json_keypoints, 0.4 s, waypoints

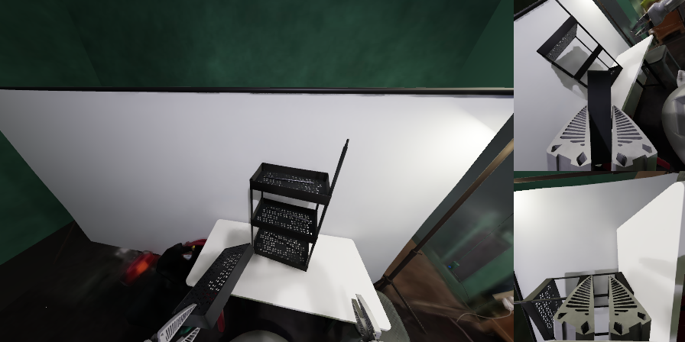R 301 -386 147, 99 -10 -1, 0 9 -100, 34. L 238 232 204, 79 -54 -29, -54 -39 -74, 53. Base. Camera 55 22 884, 87 0 -49, 0 -100 1
{"right": {"points": [181.5, -374.1, 148.5, 300.8, -388.8, 174.4, 300.8, -383.7, 120.3]}, "left": {"points": [143.2, 297.5, 239.0, 217.9, 218.0, 177.2, 257.4, 246.3, 231.3]}, "base": [0.0, 0.0, 0.000]}

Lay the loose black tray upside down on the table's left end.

{"right": {"points": [180.6, -374.7, 147.3, 300.0, -389.6, 173.5, 299.9, -384.4, 118.4]}, "left": {"points": [231.7, 339.8, 210.7, 329.3, 295.3, 154.5, 343.1, 300.6, 183.6]}, "base": [-0.1, 0.1, 0.000]}
